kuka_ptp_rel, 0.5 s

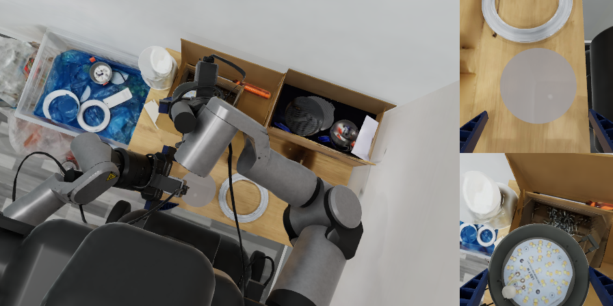R joints -57 -23 46 -112 -43 97 -25, 358 47 219, 30 27 -92, 22 -95 -21, 98. L joints 9 27 -28 -118 -136 -70 -28, 177 37 40, 2 -59 -81, -100 -4 0, 102. Camera 215 -76 1199, 7 1 -100, 33 -94 1

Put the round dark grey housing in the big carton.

R: PTP_REL {A1 -8.95, A2 -2.04, A3 8.08, A4 4.79, A5 -0.49, A6 -2.07, A7 2.49}
R: GRIP(80.2)
L: GRIP(101.9)
